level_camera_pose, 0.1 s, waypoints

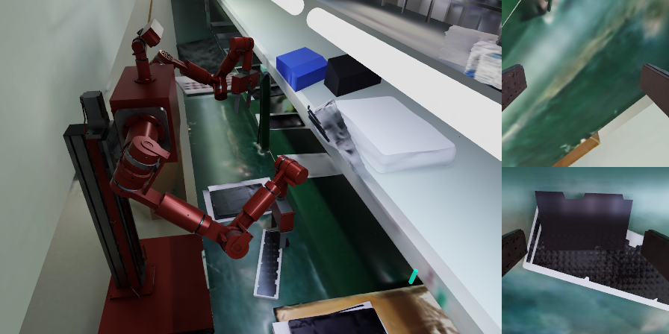R 96 890 879, 0 100 0, 22 0 -98, 93. L -41 713 1544, -12 99 -5, -53 -10 -84, 94. Camera 925, 0 56 83, 100 0 0
R524723470500600500522500402093 L490678636488599495447490416094

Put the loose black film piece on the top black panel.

R524723470499600500522500402094
